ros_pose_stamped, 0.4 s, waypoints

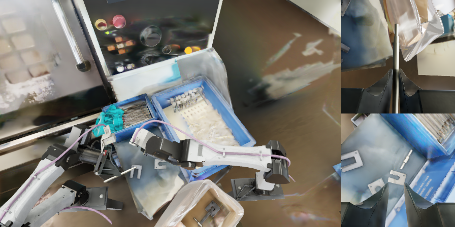R 161 65 302, 50 60 -63, 85 -47 23, 23. L 69 201 283, -21 -90 -39, -64 -18 75, 9. Camera -96 4 1068, 46 -2 -89, -6 -100 0
right_pose: {position: {x: 0.1609, y: 0.0652, z: 0.3015}, orientation: {x: -0.751, y: -0.500, z: -0.414, w: 0.121}}
right_gripper: {position: 0.0226}
left_pose: {position: {x: 0.0685, y: 0.2012, z: 0.2832}, orientation: {x: 0.761, y: -0.343, z: 0.107, w: 0.540}}
left_gripper: {position: 0.0085}

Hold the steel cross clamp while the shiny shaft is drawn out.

right_pose: {position: {x: 0.2199, y: 0.0767, z: 0.2080}, orientation: {x: -0.901, y: -0.294, z: -0.307, w: 0.086}}
right_gripper: {position: 0.0278}
left_pose: {position: {x: 0.0684, y: 0.2010, z: 0.2830}, orientation: {x: 0.762, y: -0.340, z: 0.103, w: 0.541}}
left_gripper: {position: 0.0000}
